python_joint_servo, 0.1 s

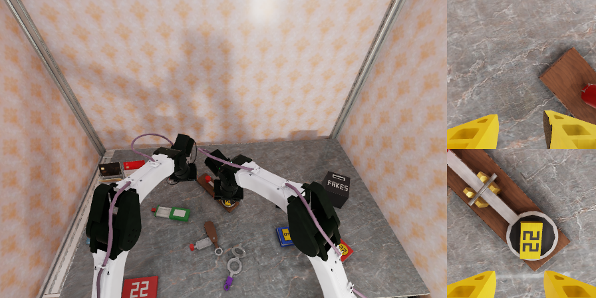R joints 37 126 108 -57 6 42, 397 -23 79, 25 6 -97, -8 -99 -8, 36. L joints -18 128 107 -45 -5 -19, 501 130 81, 40 -6 -91, -2 -100 5, 33. Camera -49 8 800, 69 -3 -72, -6 -100 -1
right.servo_j([0.646, 2.204, 1.879, -0.996, 0.109, 0.727])
right.gripper.move(0.036)
left.servo_j([-0.307, 2.241, 1.874, -0.791, -0.090, -0.330])
left.gripper.move(0.033)

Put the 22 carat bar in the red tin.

right.servo_j([0.636, 2.245, 1.920, -1.032, 0.130, 0.747])
left.servo_j([-0.307, 2.237, 1.864, -0.789, -0.092, -0.329])
